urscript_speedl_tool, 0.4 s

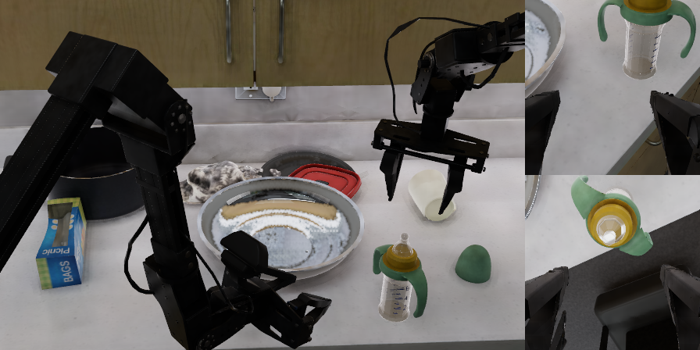R 224 446 714, -1 100 10, 91 5 -40, 65. L 64 561 646, 71 26 66, 67 2 -74, 65. Camera 670, 0 49 87, 100 0 0

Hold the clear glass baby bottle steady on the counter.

speedl(in_tool([0.007, -0.012, 0.031, -0.11, -0.14, 0.08]), a=5) # right
rq_move(0) # right
speedl(in_tool([-0.026, 0.020, 0.039, -0.09, -0.01, 0.00]), a=5) # left
rq_move(0) # left
